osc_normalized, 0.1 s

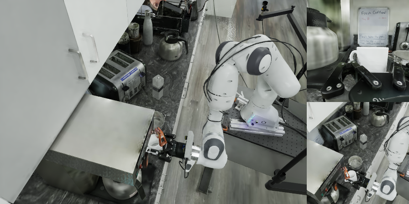R 436 482 58, 98 20 7, 20 -98 0, 70. Camera 229 953 989, 26 -59 -77, -91 -42 1

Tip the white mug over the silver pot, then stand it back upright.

[0.000, 0.000, -0.005, 0.001, -0.006, 0.000, 0.33]
